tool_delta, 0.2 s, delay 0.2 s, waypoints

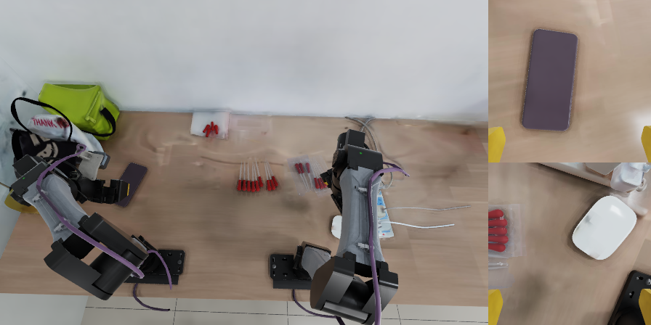R 291 690 243, 29 96 -1, 30 -11 -95, 93. L -381 710 289, 22 86 47, 97 -13 -21, 93. Camera 842, 2 89 46, 100 -2 0

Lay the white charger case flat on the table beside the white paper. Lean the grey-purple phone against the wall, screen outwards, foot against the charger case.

R494538554480523560500 L467478534501523517500
